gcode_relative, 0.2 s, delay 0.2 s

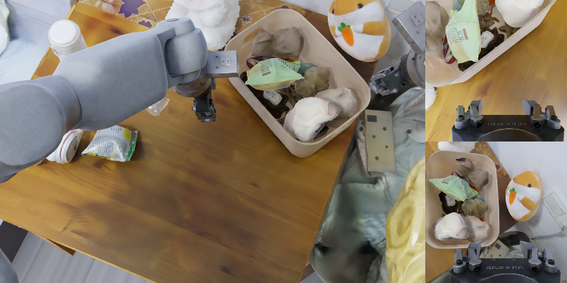R 620 -301 293, 42 4 -91, 59 -77 24, 64. L 621 6 115, 16 -20 -97, -99 -7 -15, 64. Camera 148 -17 1156, 35 2 -94, 5 -100 0

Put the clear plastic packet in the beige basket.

T1 G91 G1 X0.0 Y0.0 Z0.0 A0.0 B0.0 C0.0 S64.4
T2 G91 G1 X5.9 Y23.1 Z-9.8 A2.1 B1.1 C-5.1 S64.6
